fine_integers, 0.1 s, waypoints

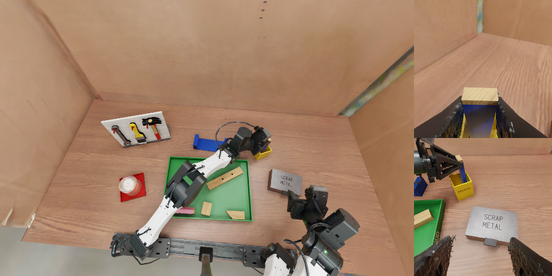R 224 -328 208, 82 -2 -57, -2 -100 0, 57. L 489 -250 132, 42 -87 -26, -90 -43 -1, 33. Camera 62 10 881, 48 3 -87, 8 -100 1
22439,-32798,20752,27724,-336,14584,5746,48926,-25048,13197,17633,-11127,13547,3316

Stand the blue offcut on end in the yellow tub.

22409,-32881,20734,27724,-221,14653,5858,48839,-25334,13233,17597,-11127,13638,0
